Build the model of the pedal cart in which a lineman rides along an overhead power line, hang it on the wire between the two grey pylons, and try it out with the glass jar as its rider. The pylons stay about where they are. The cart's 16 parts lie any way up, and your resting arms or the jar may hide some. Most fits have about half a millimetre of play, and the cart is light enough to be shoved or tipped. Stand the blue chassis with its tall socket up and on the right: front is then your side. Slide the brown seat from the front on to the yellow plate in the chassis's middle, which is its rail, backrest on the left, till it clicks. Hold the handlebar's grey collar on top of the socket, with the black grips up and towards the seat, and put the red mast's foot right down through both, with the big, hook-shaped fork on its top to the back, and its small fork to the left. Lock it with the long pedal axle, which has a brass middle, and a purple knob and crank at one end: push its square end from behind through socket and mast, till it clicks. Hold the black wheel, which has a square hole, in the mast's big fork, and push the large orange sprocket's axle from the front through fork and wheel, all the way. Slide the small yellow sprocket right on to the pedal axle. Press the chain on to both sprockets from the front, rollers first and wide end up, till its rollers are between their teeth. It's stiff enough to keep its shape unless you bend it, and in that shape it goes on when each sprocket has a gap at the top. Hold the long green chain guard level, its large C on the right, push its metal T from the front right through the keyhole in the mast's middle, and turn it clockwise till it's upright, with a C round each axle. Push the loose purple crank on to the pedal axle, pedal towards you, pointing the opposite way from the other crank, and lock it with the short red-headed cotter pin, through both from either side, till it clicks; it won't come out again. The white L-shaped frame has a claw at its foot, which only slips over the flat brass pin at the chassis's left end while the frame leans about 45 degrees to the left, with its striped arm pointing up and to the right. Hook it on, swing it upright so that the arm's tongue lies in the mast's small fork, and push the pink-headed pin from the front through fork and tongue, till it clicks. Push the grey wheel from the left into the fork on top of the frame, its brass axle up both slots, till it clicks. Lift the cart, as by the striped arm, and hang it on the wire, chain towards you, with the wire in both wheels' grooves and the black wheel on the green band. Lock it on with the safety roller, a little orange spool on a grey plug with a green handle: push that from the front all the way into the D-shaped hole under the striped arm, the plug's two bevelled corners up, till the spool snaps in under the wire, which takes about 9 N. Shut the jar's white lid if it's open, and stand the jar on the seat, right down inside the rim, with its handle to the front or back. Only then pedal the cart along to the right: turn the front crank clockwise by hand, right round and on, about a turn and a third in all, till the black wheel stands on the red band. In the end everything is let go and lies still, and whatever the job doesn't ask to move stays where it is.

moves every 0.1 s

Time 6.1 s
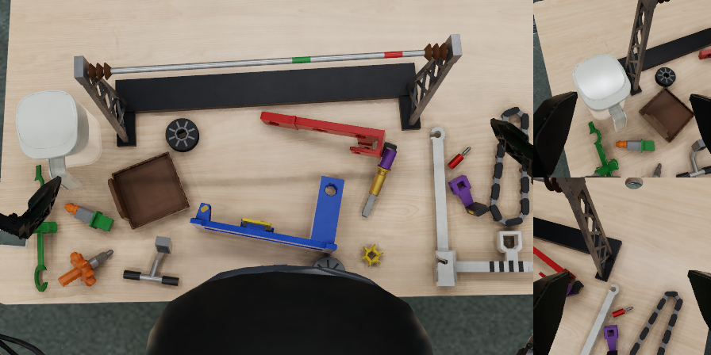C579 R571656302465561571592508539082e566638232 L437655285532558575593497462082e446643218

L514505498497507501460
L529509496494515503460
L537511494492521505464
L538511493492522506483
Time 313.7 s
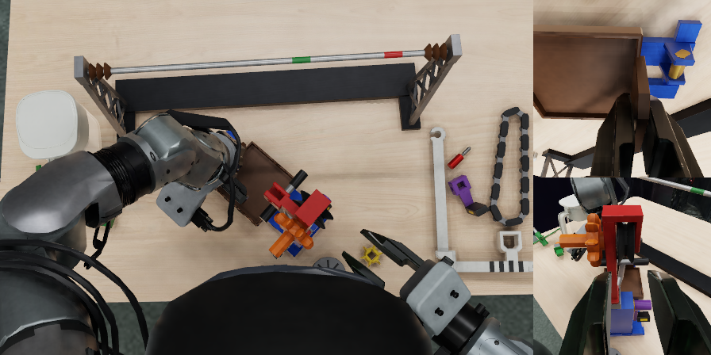C579 R522654265428524565568502574024e576619200 L488699296519596520425501566006e454625266

L498502498
L499501499500498500495
L500500500500496500495
L500500499500492500495
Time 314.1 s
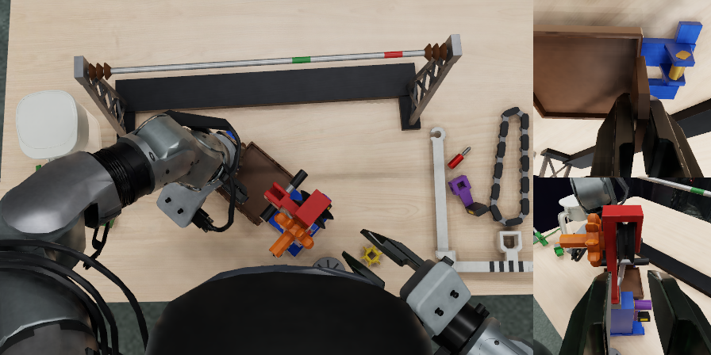C579 R522654265428524565568502574024e576619200 L488699296518596521423501564006e454625265

L499500500500489500495
L500500499500488500495
L499500499499488499495
L500499499499488499495
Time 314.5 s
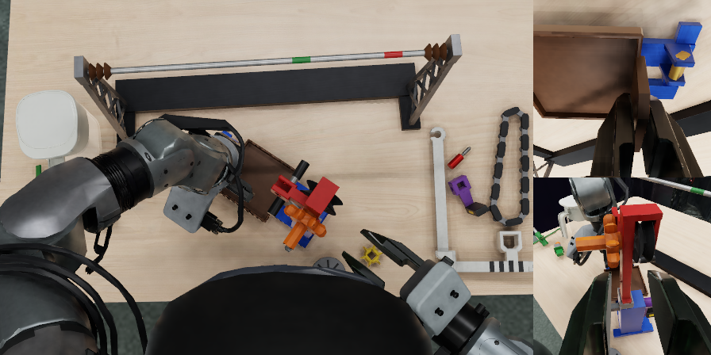C579 R522654265428524565568502574024e576619200 L488699296515596523416500554006e453627264

L500499499499488499495
L500499499499488499495
L501499499500488499495
L502499499500488499495
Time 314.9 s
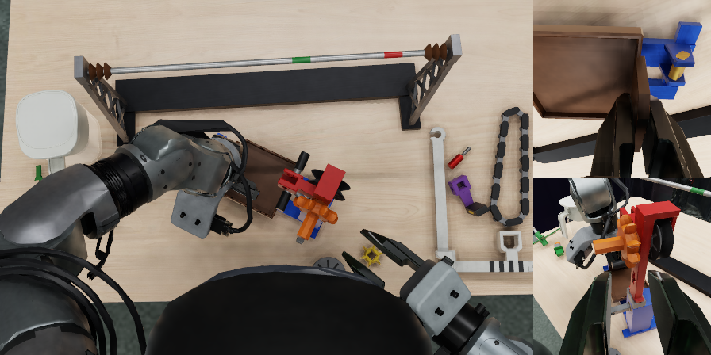C579 R522654265428524565568502574024e576619200 L488699295511596525409500542006e453628263

L502499499500488499495
L502499499499489499495
L503499499499489499495
L503499499500488499495
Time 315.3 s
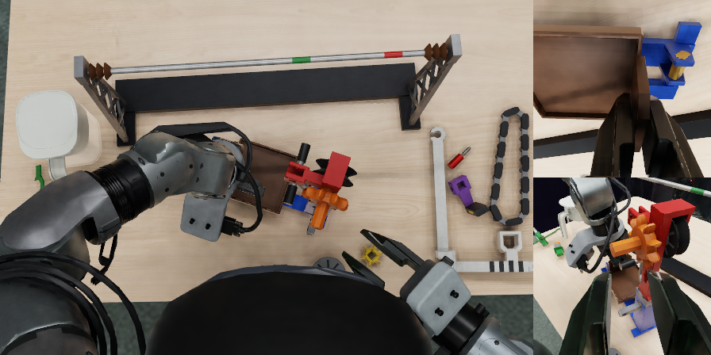C579 R522654265428524565568502574024e576619200 L487699295508596526404500530006e453630262

L503499499500488499495
L504499499500488498495
L505499499500488498495
L505499498500488498495
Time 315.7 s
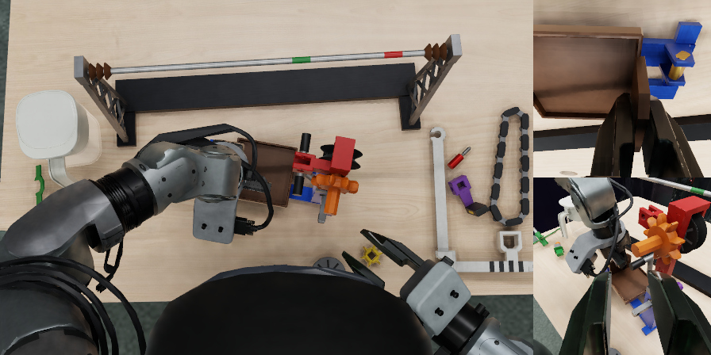C579 R522654265428524565568502574024e576619200 L488699295504596527402500518006e453631261

L505499498499488499495
L506499498499488498495
L505499498499488498495
L505499499500488498495
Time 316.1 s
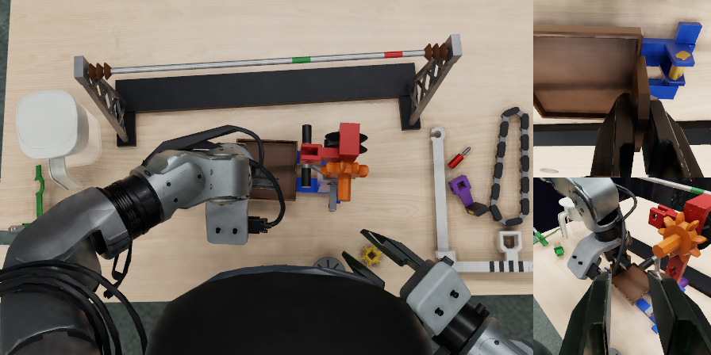C579 R522654265428524565568502574024e576619200 L489699294500596527400500502006e454634259

L505499498500489499495
L506500498500488499495
L506500498500488498495
L506500498500488498495
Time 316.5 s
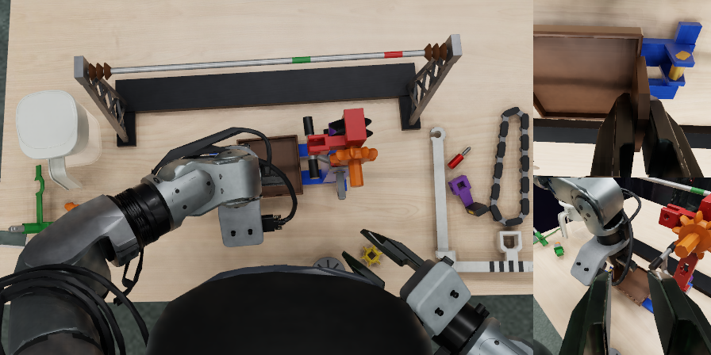C579 R522654265428524565568502574024e576619200 L490699293496596527401499489006e456636258

L506500498500488498495
L506500498499488499495
L506500498499488499495
L504501498499490499495
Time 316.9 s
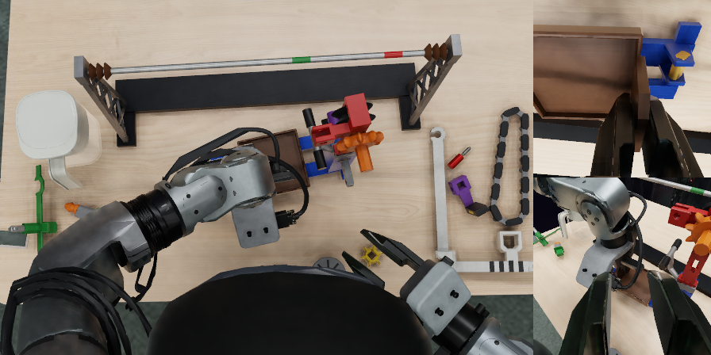C579 R522654265428524565568502574024e576619200 L491699293493596527403499476006e458637257

L504501498500492498495
L503500498500495498495
L503500498500496499495
L503500498
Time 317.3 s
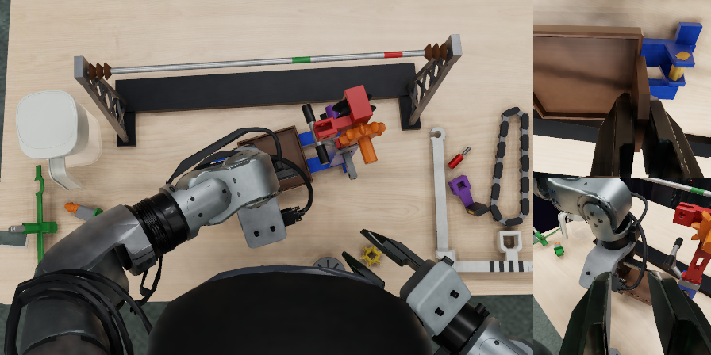C579 R522654265428524565568502574024e576619200 L492699293492596526405500470006e459638256

L502500499
L503500499
L503501499
L502501499
hold
L502500499
L502500498
R507514497497496496500 L502500499
R514527495495492492500 L502500499
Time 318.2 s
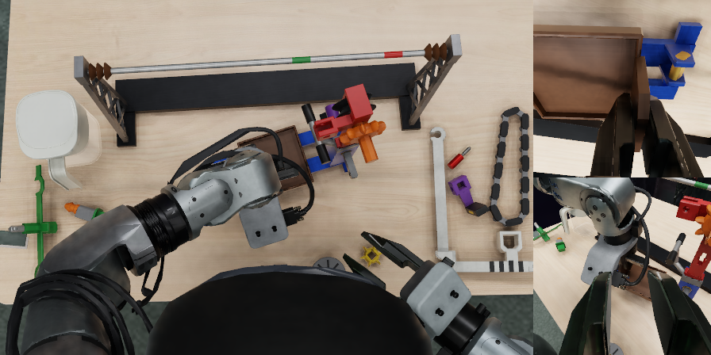C579 R523657264427528562565502576024e576619201 L492699293491596526405500469006e459638256

R515526496496492492500 L502501499
R516528498496492492500 L502500499
R518532498495492490500 L502500499
R515527499496493491500 L502500499
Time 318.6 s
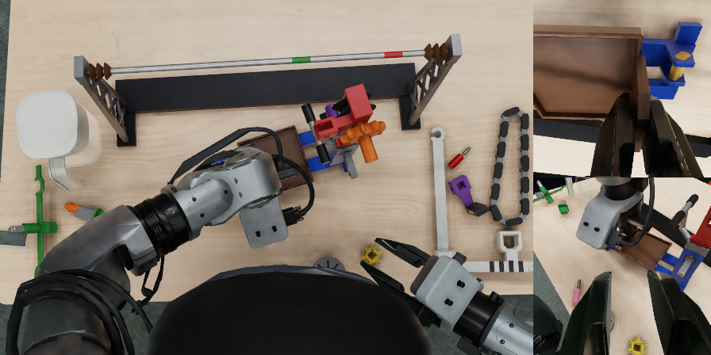C579 R529667263425539553558499582024e578620205 L492699293491596526405500469006e459638256

R515529498495493490500 L502500499
R516533498495491489500 L502500499
R514529499495493490500 L502500499
R514531498495492490532 L502500499
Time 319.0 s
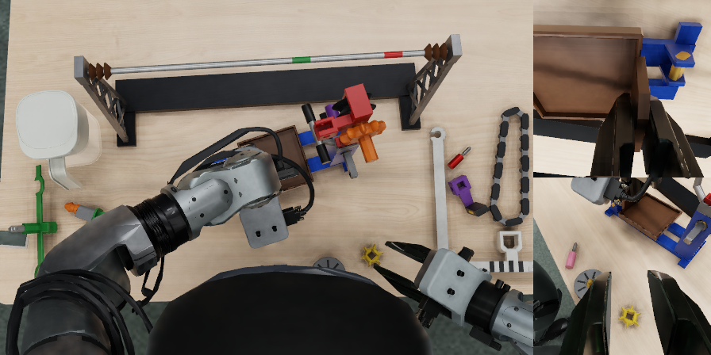C579 R534677263425550544550498587030e578623210 L492699293491596526405500469006e459638256

R514534498494491489532 L502501499
R513529499495493490518
R512527498495493491500
R511525499496494492500
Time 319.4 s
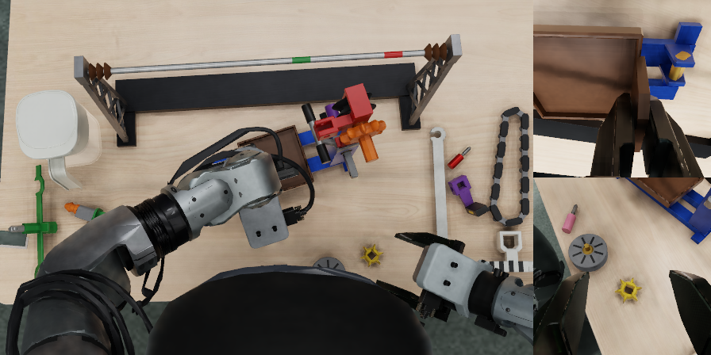C579 R537685263427559535542499591055e578626214 L492699293491596526405500469006e459638256

R510525500496494492500
R509521499497494494500
R506513499498496496500
R505510500499497497500
